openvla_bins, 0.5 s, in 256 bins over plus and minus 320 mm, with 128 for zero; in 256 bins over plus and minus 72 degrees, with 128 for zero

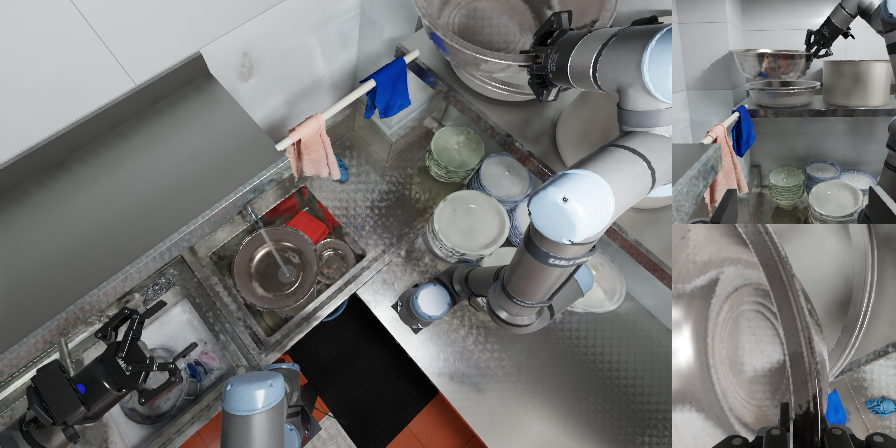R 349 -301 604, -4 -46 89, 12 88 46, 18. L -255 160 545, 73 -60 33, 68 69 -24, 88. Camera 1311, 0 -34 -94

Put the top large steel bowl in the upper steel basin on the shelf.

124 109 152 128 136 167 1 128 128 128 128 128 128 255
